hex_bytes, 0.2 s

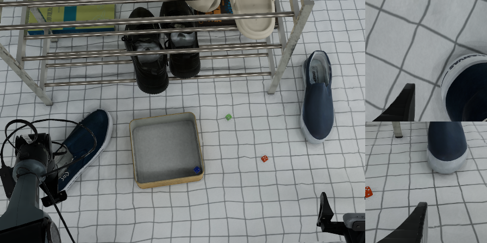R 376 897 158, 0 40 92, 100 1 -1, 100. L -334 959 210, -16 98 -10, -43 2 90, 99. Camera 1013, 0 93 36, 100 0 0

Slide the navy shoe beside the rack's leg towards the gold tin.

80080080080080080000076F6B57DF7D480B8C1000
